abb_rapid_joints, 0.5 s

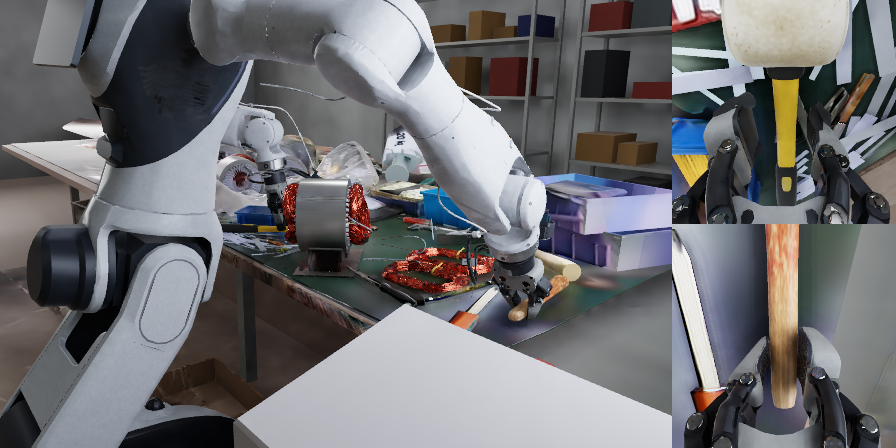R joints -74 -5 42 -82 -13 -13 15, 374 -531 24, 53 13 -84, 23 -97 0, 24. L joints 47 -42 -25 -105 38 -1 -67, 350 184 35, 13 -16 -98, -79 -62 0, 42. Camera -448 -1048 396, 60 76 -24, 79 -62 0
T_ROB_R: MoveAbsJ [-73.5,-4.6,41.6,-81.9,-12.7,-13.3,15.3], vmax, fine, tool0;
T_ROB_R: g_MoveTo 24.2;
T_ROB_L: MoveAbsJ [47.2,-41.7,-25.5,-104.8,37.8,-1.4,-67.1], vmax, fine, tool0;
T_ROB_L: g_MoveTo 42.1;

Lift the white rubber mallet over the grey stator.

T_ROB_R: MoveAbsJ [-73.6,-5.7,41.4,-80.6,-13.8,-13.8,14.3], vmax, fine, tool0;
T_ROB_R: g_MoveTo 47.9;
T_ROB_L: MoveAbsJ [48.0,-42.5,-24.7,-103.2,38.8,-1.9,-65.4], vmax, fine, tool0;
T_ROB_L: g_MoveTo 0.0;
